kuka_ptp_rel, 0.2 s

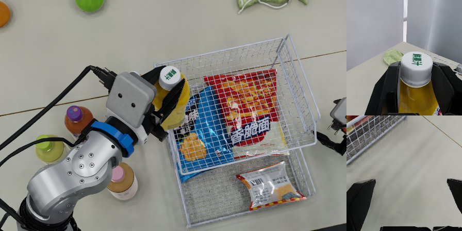R joints -27 -54 -6 43 7 0 63, 316 -343 62, 66 34 -67, 60 -77 21, 82. L joints -93 50 -10 -2 -99 69 18, 333 8 406, 64 -76 -15, -76 -64 -1, 29. Camera 90 60 942, 33 -7 -94, -22 -98 0

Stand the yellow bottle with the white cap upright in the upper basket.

L: PTP_REL {A1 -1.88, A2 -6.63, A3 -2.08, A4 0.65, A5 1.54, A6 -1.56, A7 3.73}
L: GRIP(0.0)
